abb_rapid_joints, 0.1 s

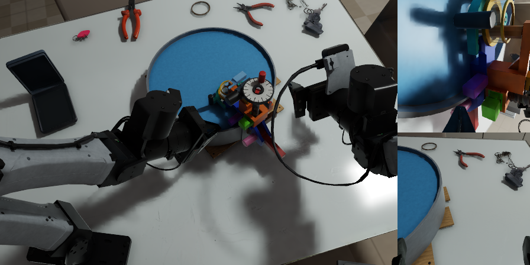R joints 23 88 29 35 -2 -3, 377 -135 121, 83 39 -41, 44 -90 3, 96. L joints -40 77 22 21 7 -81, 258 60 91, 56 -62 -55, 32 -46 83, 0. Camera -88 -1 737, 46 12 -88, 13 -99 -7
T_ROB_R: MoveAbsJ [22.7,88.0,29.5,34.6,-2.3,-2.9], vmax, fine, tool0;
T_ROB_R: g_MoveTo 96.2;
T_ROB_L: MoveAbsJ [-39.9,77.1,22.4,20.9,6.7,-81.4], vmax, fine, tool0;
T_ROB_L: g_MoveTo 0.0;

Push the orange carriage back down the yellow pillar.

T_ROB_R: g_MoveTo 97.3;
T_ROB_L: MoveAbsJ [-41.0,77.6,22.5,19.5,5.2,-87.4], vmax, fine, tool0;
